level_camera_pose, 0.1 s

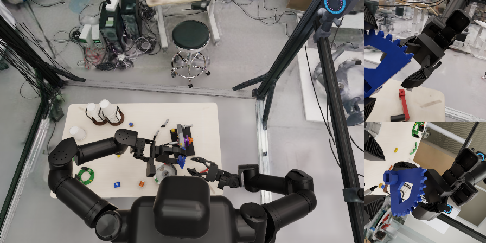R 35 1120 218, -94 -1 35, 32 -45 83, 50. L 0 1094 242, 89 44 -10, -46 86 -22, 89. Camera 1288, -1 93 38, 100 1 0
R509780304406499535532455583050 L500774310589544490454586478089

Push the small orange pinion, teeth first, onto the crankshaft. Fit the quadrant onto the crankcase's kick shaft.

R507780305406500535531455584050 L500774310589544490454586478048
